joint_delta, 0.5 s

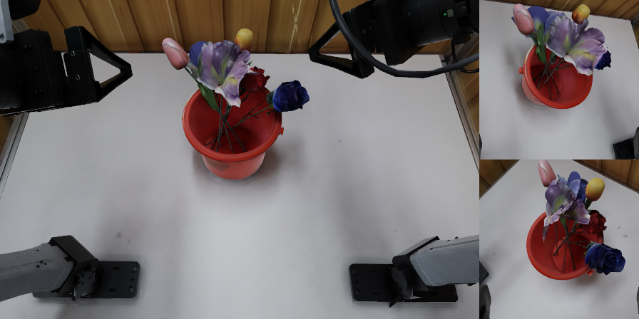R joints 28 83 121 -86 -22 -3, 236 -115 415, 38 62 -68, 68 -69 -25, 95. L joints -37 66 111 -89 -1 -36, 173 182 418, 59 -43 -69, -16 -89 42, 98. Camera -81 6 719, 44 1 -90, 1 -100 0

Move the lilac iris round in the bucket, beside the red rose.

R594519391609567761449
